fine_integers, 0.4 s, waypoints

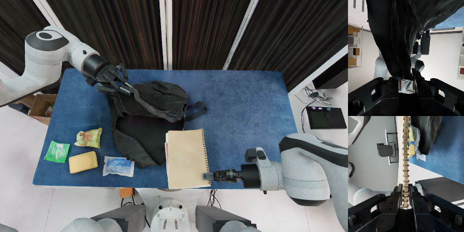R 223 -124 182, -2 97 -24, -7 -24 -97, 11. L 495 154 282, -54 -82 -16, 84 -54 -7, 13. Camera 181 -2 840, 37 0 -93, 1 -100 1
22264,-12410,18214,-18113,541,664,1070,49504,15424,28248,17594,10307,-15534,1344

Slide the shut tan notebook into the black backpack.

22657,-8972,19122,-18266,102,1619,7,52838,14615,27715,16990,11545,-17896,0
